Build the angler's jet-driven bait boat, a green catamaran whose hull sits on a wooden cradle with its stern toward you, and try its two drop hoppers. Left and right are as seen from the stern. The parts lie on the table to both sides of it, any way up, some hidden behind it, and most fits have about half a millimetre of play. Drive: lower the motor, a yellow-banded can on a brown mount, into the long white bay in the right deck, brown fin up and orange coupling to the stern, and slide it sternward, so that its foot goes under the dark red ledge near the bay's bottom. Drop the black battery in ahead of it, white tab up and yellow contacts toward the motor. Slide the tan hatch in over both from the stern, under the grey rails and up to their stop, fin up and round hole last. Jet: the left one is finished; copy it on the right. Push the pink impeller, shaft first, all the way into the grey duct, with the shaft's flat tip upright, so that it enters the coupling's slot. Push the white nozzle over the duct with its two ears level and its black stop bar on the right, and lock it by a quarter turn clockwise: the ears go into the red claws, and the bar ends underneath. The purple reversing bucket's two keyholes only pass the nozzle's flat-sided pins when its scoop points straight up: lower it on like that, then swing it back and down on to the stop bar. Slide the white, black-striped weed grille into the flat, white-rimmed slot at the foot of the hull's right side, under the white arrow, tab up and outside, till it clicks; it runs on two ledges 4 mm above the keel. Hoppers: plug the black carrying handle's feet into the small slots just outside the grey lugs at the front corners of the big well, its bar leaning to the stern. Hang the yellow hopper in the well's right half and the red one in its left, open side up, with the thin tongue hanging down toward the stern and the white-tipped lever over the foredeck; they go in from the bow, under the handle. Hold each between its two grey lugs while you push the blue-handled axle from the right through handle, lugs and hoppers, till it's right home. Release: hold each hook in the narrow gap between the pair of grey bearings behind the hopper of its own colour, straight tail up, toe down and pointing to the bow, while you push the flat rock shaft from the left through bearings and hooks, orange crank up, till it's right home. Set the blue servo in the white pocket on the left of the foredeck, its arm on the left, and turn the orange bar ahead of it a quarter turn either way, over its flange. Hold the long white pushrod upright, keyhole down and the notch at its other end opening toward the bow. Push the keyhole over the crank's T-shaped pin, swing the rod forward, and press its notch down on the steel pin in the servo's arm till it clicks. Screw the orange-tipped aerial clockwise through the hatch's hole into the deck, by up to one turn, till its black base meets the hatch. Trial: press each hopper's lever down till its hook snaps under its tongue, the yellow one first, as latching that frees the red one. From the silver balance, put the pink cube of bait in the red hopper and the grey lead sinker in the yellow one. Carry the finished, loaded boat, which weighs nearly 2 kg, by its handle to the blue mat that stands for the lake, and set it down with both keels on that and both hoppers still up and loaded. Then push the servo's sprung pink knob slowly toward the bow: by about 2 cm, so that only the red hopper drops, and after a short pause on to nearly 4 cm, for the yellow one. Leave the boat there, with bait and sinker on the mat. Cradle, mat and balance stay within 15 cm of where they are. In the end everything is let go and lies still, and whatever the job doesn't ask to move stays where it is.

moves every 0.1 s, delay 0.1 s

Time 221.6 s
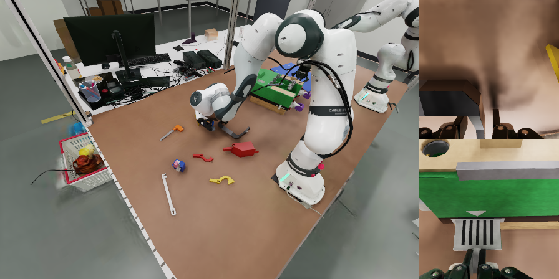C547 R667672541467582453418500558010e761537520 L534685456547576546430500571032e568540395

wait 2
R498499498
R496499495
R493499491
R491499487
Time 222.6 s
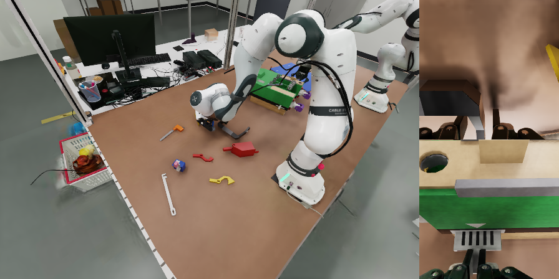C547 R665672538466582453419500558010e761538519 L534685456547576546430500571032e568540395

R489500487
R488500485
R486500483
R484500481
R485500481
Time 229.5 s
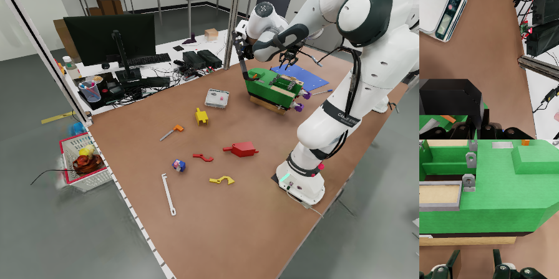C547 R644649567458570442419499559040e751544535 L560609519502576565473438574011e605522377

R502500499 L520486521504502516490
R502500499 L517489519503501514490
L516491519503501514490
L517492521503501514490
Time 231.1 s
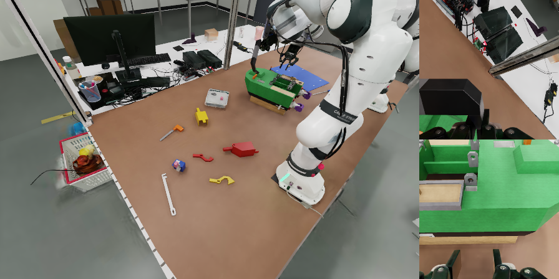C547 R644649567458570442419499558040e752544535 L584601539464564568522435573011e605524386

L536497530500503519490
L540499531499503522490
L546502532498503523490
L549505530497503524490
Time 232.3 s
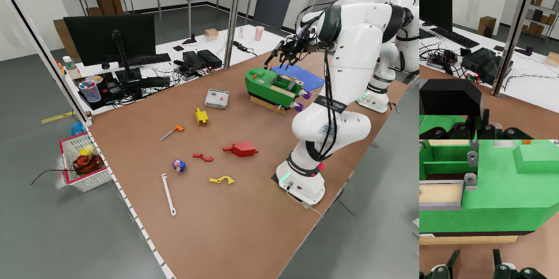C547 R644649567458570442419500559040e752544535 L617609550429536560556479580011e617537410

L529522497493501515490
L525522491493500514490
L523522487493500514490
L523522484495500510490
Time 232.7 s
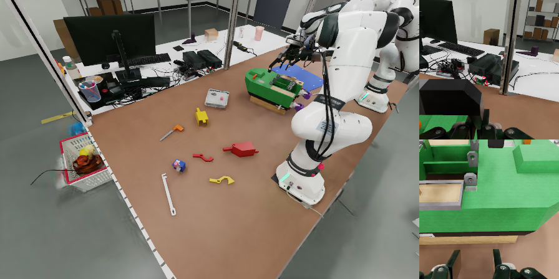C547 R644649567458570442419500559040e752544535 L625617546423529556557493582011e623542416

L520520484497501506490
L515517485498502504490
L510513486
L508509489
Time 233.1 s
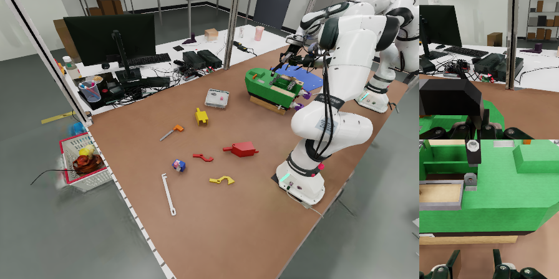C547 R644649567458570442419500559040e752544535 L629623542421526555557500582011e626545417

L507509492
L507509495
L507509497
L507510498
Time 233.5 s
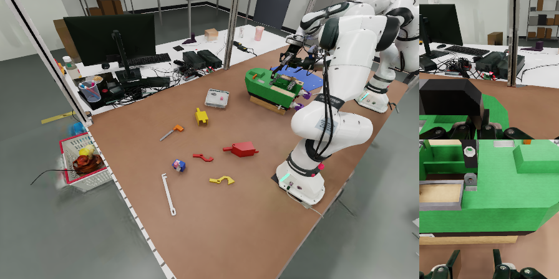C547 R644649567458570442419500559040e752544535 L629626540421526555557501582011e627545417

L507511499
L507512499
L507511500
L507507500
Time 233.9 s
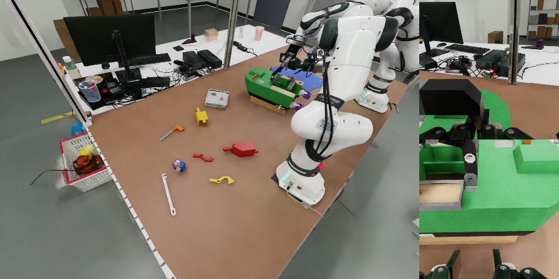C547 R644649567458570442419500559040e752544535 L629629539421527555557501582011e627546418

L507504500
L508501500
L508500501
L508500501
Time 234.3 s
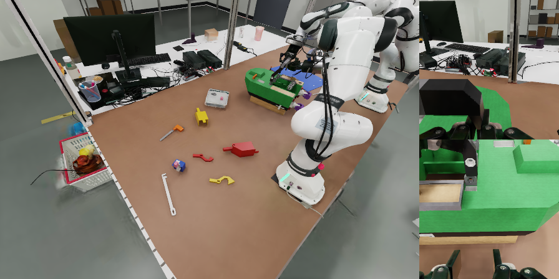C547 R644649567458570442419500559040e752544535 L629630539421527555557501582011e627546419

L506501500
L504502500
L501502500
hold
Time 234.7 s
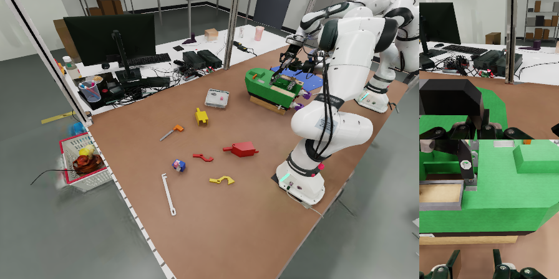C547 R644649567458570442419500559040e752544535 L631630539421525556558501581011e627546419

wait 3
L498500500
L498501500
L498503500
L499505500
L500506500
L500507500
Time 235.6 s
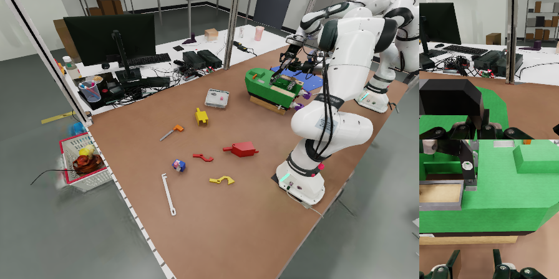C547 R644649567458570442419500559040e752544535 L631631539421525556558501582011e628547419

L500506500
L500504500
L501503500
hold
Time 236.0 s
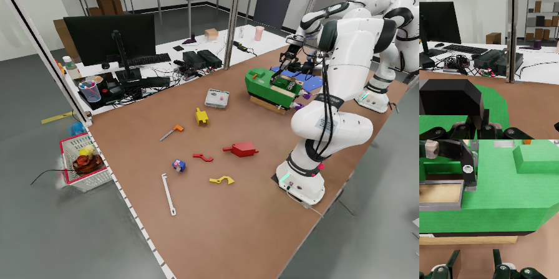C547 R644649567458570442419500558040e752544535 L630632539421525556558501582011e628547419

L501504501
L501507501
L501507501
L501508501
L501509501
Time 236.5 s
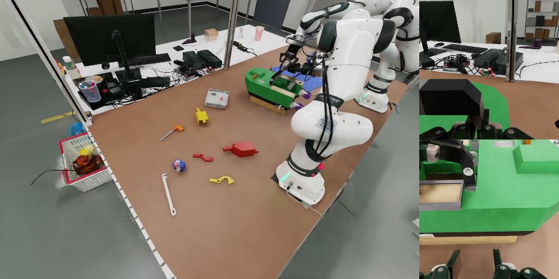C547 R644649567458570442419500559040e752544535 L631633539421525556558501581011e628548420

L501506501
L501504501
L501502501
hold
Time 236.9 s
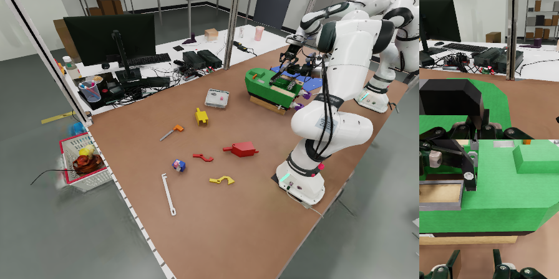C547 R644649567458570442419500559040e752544535 L630635539421525556558501581011e628548420

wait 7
L501501502
L501501502
L501501502
L501502502
L501502502
L501502501
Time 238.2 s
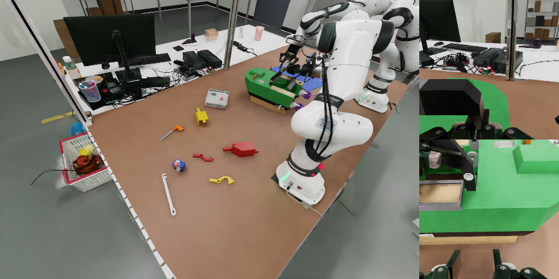C547 R644649567458570442419500559040e752544535 L631635539421525556558500581011e628549421

L500504501
L501506500
L501508500
L500509500
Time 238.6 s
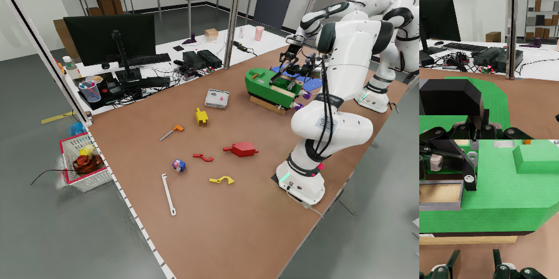C547 R644649567458570442419500559040e752544535 L631637539421525556558501581011e628549421

L500508500
L500509500
L500512500
L500512500
L500512500
L500512500
L500512500
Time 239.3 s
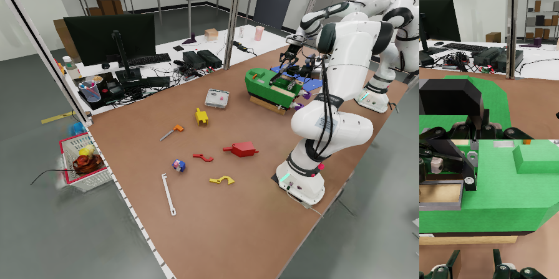C547 R644649567458570442419500559040e752544535 L631637539421525556558501581011e629550421

L500512500
L500512500
L500512500
L500512500
L500512500
L500512500
L500512500
L500512500
L500512500
L500508501
L500504501
L501500501
L501497502
L501497502
L501497502
L501497502
L501497502
L501497502
L501497502
L501497501
L501498501
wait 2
L502501499
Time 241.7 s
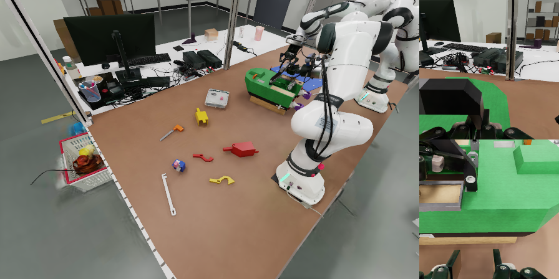C547 R644649567458570442419500559040e752544535 L630636540421525556558500582011e628550421

L502501499
L502501499
L502501499
L502501499
L502501499
L502503498
L502505498
L501508498
L501510498
L501510498
L501513498
L501516498
L501516498
L501516498
L501516498
L501516498
L501515498
L501515498
L501515498
L501515498
L501515498
L501515498
L501515498
L501515498
L501515498
L501512498
L501508498500500499490
L501506498
L501503498
L502502498
L502501497
L502501497
L502501497
L502501497
L502501497
L502501497
L502501497
L502501497
L502501497
L502501497
L502501497
L502501497
L502501497
L502501497
L502501497
L502500497
L503499497
L503498497
L503498497
L503499497
L503499497
L503498497
L503498497
L503498497
L503498497
L503498497
L503498497
L503498497
L503498497
L503498497
L503498497
L502494497
L502490498
L502490498
L502490498
L501490498
L501490498
L501491498
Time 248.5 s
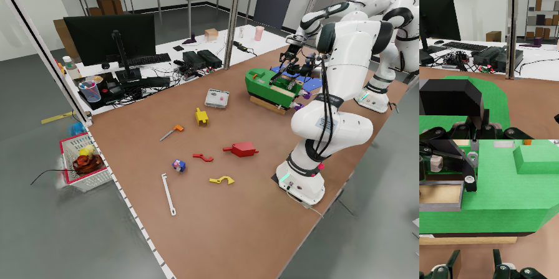C547 R644649567458570442419500559040e752544535 L631636540421526556558500582011e628549421

L500492499
L499494499
L498497500
L498498500
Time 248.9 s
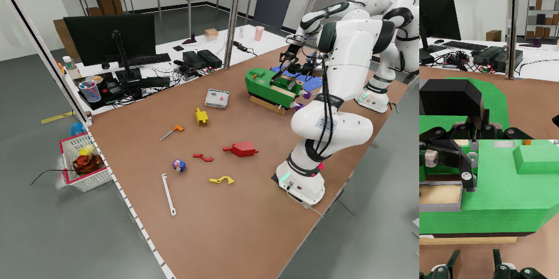C547 R644649567458570442419500558040e752544535 L632634539421527556558499582011e628548420

L498499500
L498499500
L497499500
L497499500
L498500500
L498500500
L498501500
L498501500
L498501500
R498498501495500504500 L497502500
R495497501490500508500 L497504501
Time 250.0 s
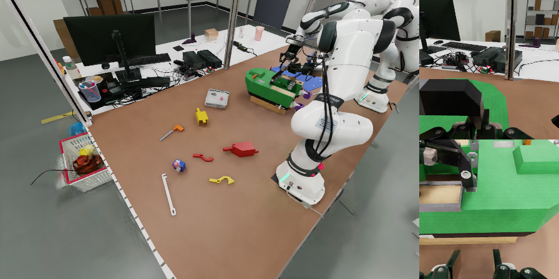C547 R644649566458570442419500558040e751544535 L632634539422526556558500581011e628548420

R493495503486501512500 L497505501500499499490
R491495506484501514500 L497507500
R493497505489500511500 L498507500
R493498504494500508500 L498507500
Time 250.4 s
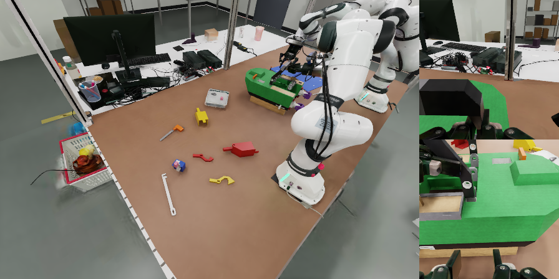C547 R644647567453558434419502559040e750546539 L631634540422526556558500581011e628548420

R493498500498500505500 L498507499
R493498497499500504500 L498507499
R494498496500500503500 L498507499
R496499498500500503500 L498506499
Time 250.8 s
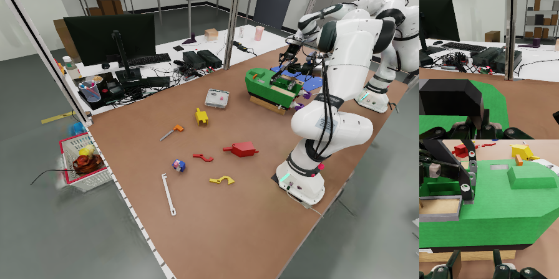C547 R643647568451554431419501559040e749547542 L631634540422526556558500581011e628548420

R498500500 L499506499
L499505499
L500504499
L500502499
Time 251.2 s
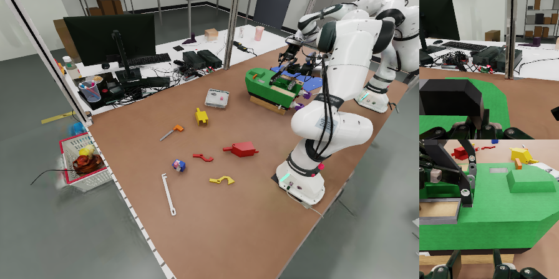C547 R642647567450553431419500559040e749547542 L631635540422527556558500581011e628548420

hold
hold
hold
hold
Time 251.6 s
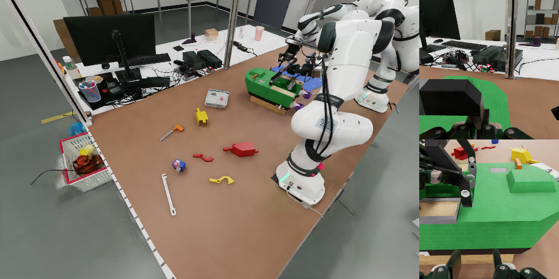C547 R642647567450553431419499559040e749547542 L631636539422527556558499581011e628548420

hold
hold
hold
hold
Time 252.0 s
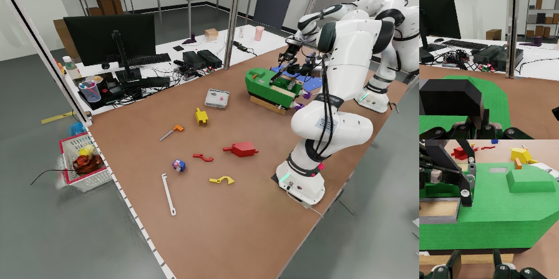C547 R642647567450553431419499559040e749547542 L631636539422527556558499582011e628549421

hold
hold
L501500500
L501501500
L501502500500501501490
L501502500
L500502500
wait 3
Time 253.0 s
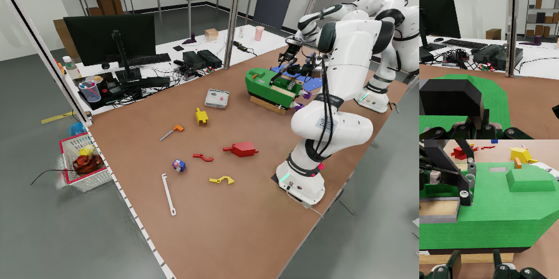C547 R642647568450553431419500559040e749547542 L631636539422527556558499582011e628549421

L499500501500501502490
L499500501500502502490
hold
hold
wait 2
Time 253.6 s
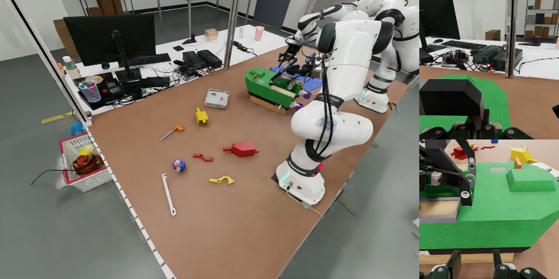C547 R642647568450553431419499559040e749547542 L631637540422526556558500581011e628549421

L500498499
L500498499
L499498499
L499498499
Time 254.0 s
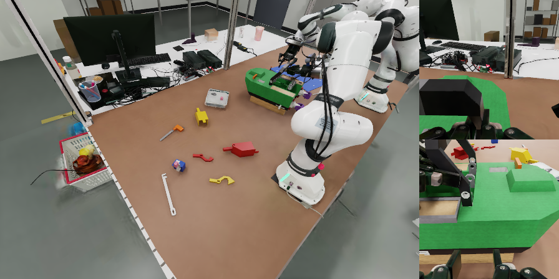C547 R642647567450553431419499559040e749547542 L631637540422526557559500581011e628549421

L499498499
L499498499
L499498499
L499498499
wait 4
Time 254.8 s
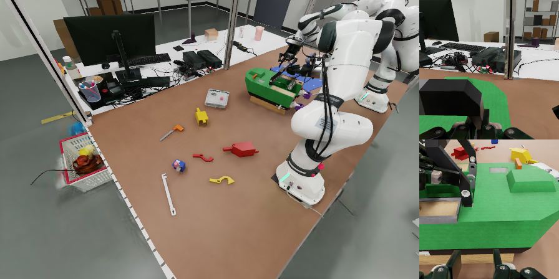C547 R642647567450553431419499559040e749547542 L631636539422525557559500581011e628548420

hold
L500496501
L501489500499499498490
L501490500
L502492499
L501500498
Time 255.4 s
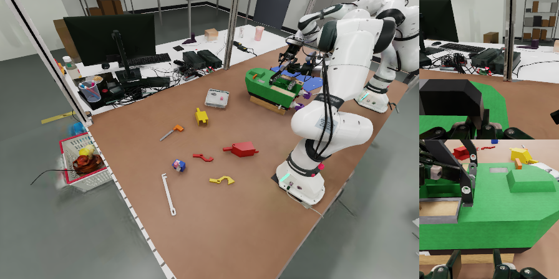C547 R642647567450553431419499559040e749547542 L631633540422525557559499581011e628547420

L502506498
L502510498
L502512498
L502511499
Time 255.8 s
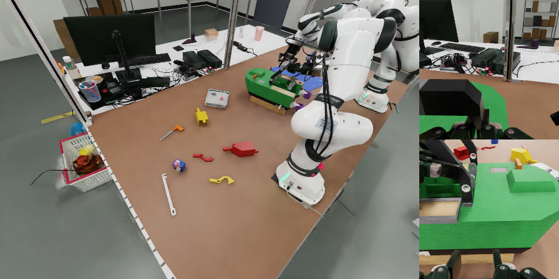C547 R642647567450553431419499559040e749547542 L631633540422526558559499580011e627547419

L502510499
L502508500
L502508500
L502508501
L501508501
L501507501
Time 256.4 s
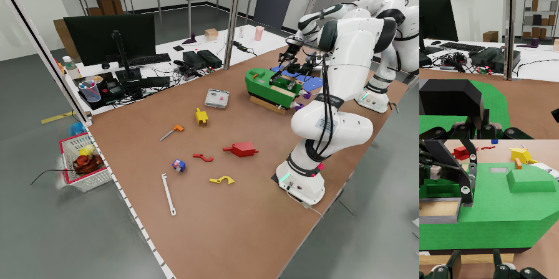C547 R642647567450553431419499559040e749547542 L631634539423526558560500580011e627547419

L501505501
L501504501
L501502501
hold
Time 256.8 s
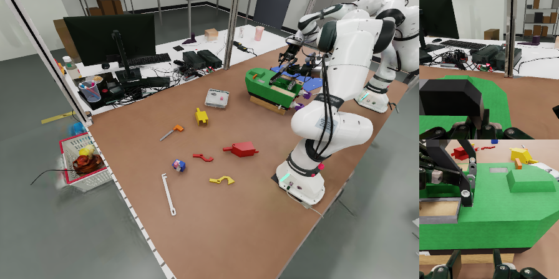C547 R642647567450553431419499559040e749547542 L631636539422527557559500581011e628548420

L501498501
L501497500
L501497500
L501497499
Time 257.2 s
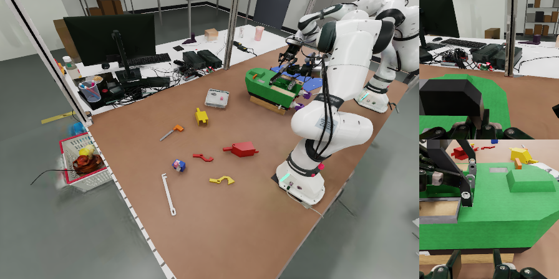C547 R642647567450553431419499559040e749547542 L631637540422528556559500581011e628548420

L500498499
L500498499
L500498499
hold
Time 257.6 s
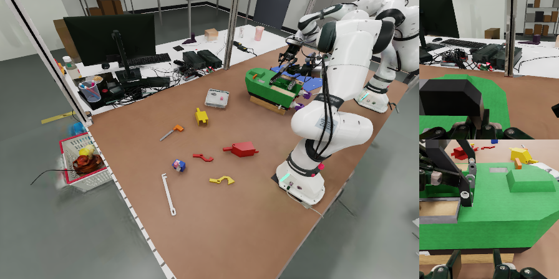C547 R642647567450553431419499559040e749547542 L631636540422528556559500581011e628548420

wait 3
L499501500
L499502500
L499504500
L499505500
L499506500
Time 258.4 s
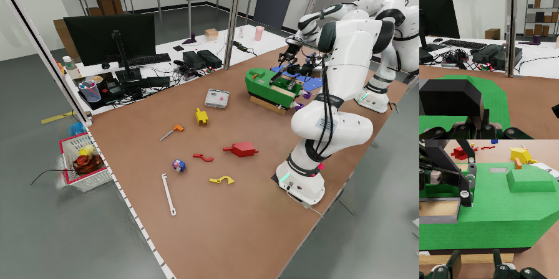C547 R642647567450553431419499559040e749547542 L631636539422528556558500581011e628548420

L499507500
L499508500
L499511501
L499513501
L499515501
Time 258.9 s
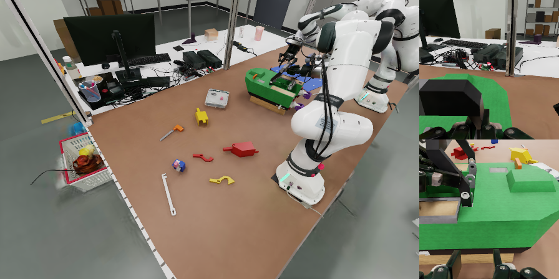C547 R642647567450553431419499559040e749547542 L631637539422528556558501581011e628549421

L499514501
L499513500
L499510500
L499507500
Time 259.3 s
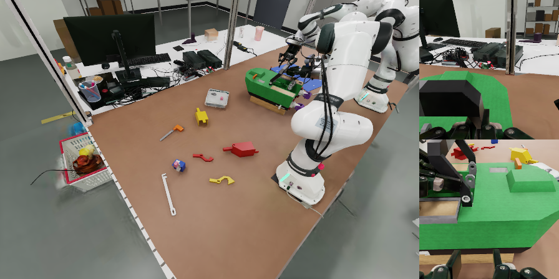C547 R642647567450553431419499559040e749547542 L631639539422528556558502581011e628550422

L499506500
L499506500
L499505500
L499504500
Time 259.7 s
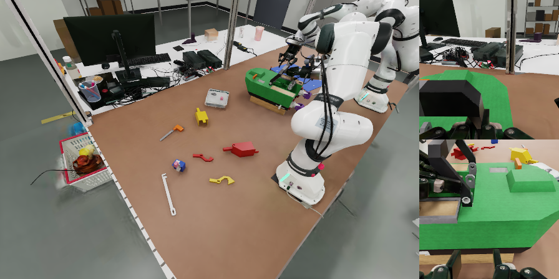C547 R642647567450553431419499559040e749547542 L631640539422528556558501581011e628550422

L499503500
L499503500
L499503500
L500503500
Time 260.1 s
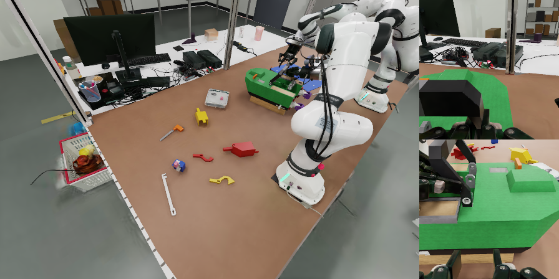C547 R642647567450553431419499559040e749547542 L631640539422527556558501581011e628550422

L500503500
L500503500
L500503500
L499503500
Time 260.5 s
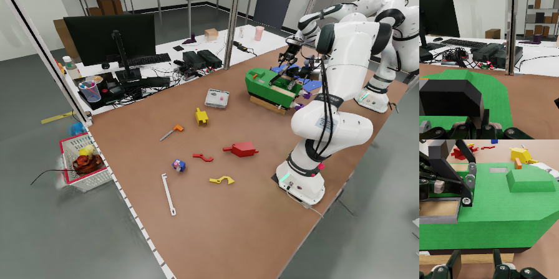C547 R642647567450553431419499559040e749547542 L631640539422527556558500581011e628550422

L499503500
L499503500
R514504496502500495490 L499503500500500500519
R528507492505501490490 L499503500500500500519
R537508490506501487492 L499503500500500500519
R543505486506503485500 L510496494500500500511
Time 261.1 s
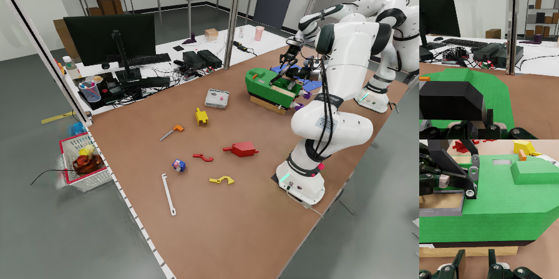C547 R646650567453558433419501558030e750546540 L630642539421527556558500582024e628551422

R547503484507504483500 L522487489
R541500486505504485500 L524483487
R543500485506504485500 L529480481
R546500486507505483500 L529477475
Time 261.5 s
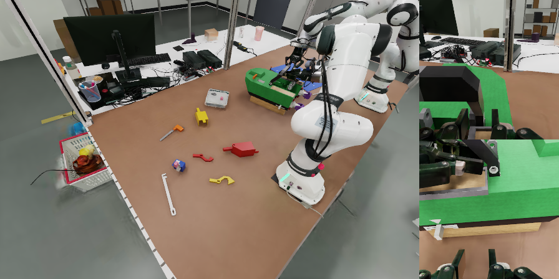C547 R657652564462570439420509560030e756540535 L635643538422527557559500581030e630551422

R537500490506505486500 L523478477
R539499488507506485500 L519469478
R542500487508506484500e538476499 L515462479
R533499490506505488500e531481502 L509465482
